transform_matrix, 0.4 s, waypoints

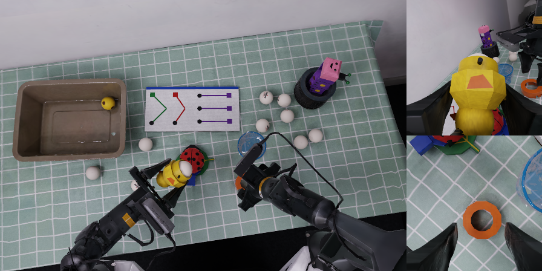R 189 -127 69, 20 18 -96, 67 -75 0, 56. L 226 61 201, 55 -82 -16, -81 -47 -36, 58. Camera 123 6 1002, 22 -3 -97, -14 -99 0
right matrix: 0.718 0.666 0.202 0.189 0.641 -0.746 0.182 -0.127 0.272 -0.001 -0.962 0.069; gripper: 0.056
left matrix: -0.219 -0.807 0.548 0.226 -0.330 -0.467 -0.820 0.061 0.918 -0.360 -0.164 0.201; gripper: 0.058

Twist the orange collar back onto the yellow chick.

right matrix: 0.723 0.662 0.196 0.187 0.639 -0.749 0.172 -0.130 0.261 0.001 -0.965 0.066
left matrix: -0.220 -0.807 0.548 0.226 -0.331 -0.467 -0.820 0.061 0.918 -0.362 -0.164 0.201; gripper: 0.048
